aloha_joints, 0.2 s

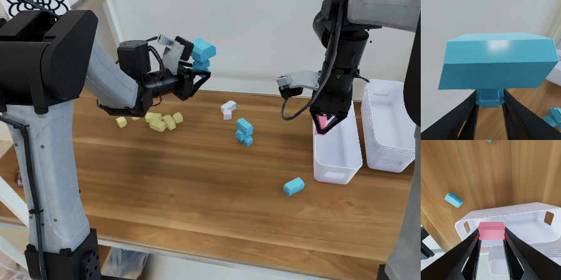R joints 10 113 93 -72 -1 -68, 362 -163 108, -3 2 -100, 98 -21 -3, 38. L joints 0 119 57 46 41 10, 510 118 124, 73 -65 -21, -67 -74 0, 39. Camera -109 -23 539, 68 15 -72, 14 -99 -7
[-0.003, 2.070, 1.001, 0.796, 0.710, 0.180, 0.39, 0.172, 1.967, 1.628, -1.253, -0.024, -1.182, 0.39]

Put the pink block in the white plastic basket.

[-0.003, 2.070, 1.001, 0.796, 0.710, 0.180, 0.35, 0.122, 1.928, 1.510, -1.168, 0.003, -1.363, 0.35]
